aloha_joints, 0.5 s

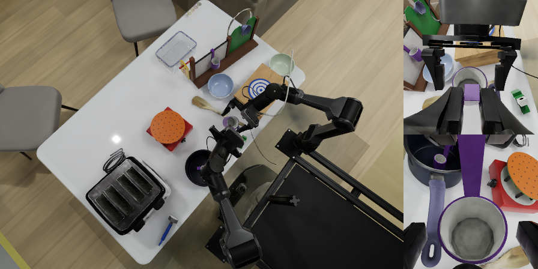R joints 10 83 -58 55 48 -114, 310 -92 184, 29 70 -65, 93 -3 38, 86. L joints -30 93 -74 -57 50 99, 285 -36 249, 20 -82 -53, -92 3 -38, 14. Camera 216 227 1154, 16 -19 -97, -77 -64 0
[-0.529, 1.617, -1.299, -0.996, 0.870, 1.724, 0.16, 0.177, 1.452, -1.012, 0.961, 0.843, -1.984, 0.99]

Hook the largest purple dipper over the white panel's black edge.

[-0.529, 1.617, -1.299, -0.996, 0.870, 1.724, 0.00, 0.180, 1.453, -1.019, 0.952, 0.842, -1.972, 1.00]
